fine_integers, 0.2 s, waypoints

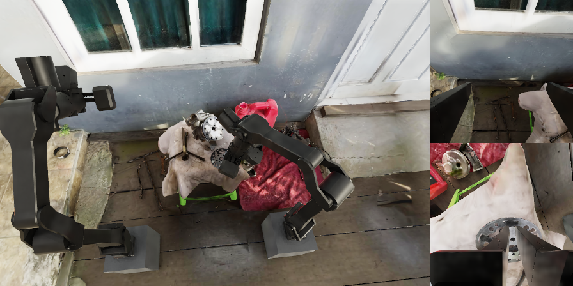R 249 -100 19, 8 21 -98, -89 46 2, 6. L 349 303 292, 77 0 -63, 1 -100 1, 86. Camera -126 -22 762, 52 -3 -85, -9 -100 -2
24905,-10007,1934,-15277,25304,1990,597,34888,30328,29232,28333,259,13397,8600

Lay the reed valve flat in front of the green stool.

24467,-10034,3734,-15189,25169,1968,166,34889,30331,29247,28332,245,13424,8600
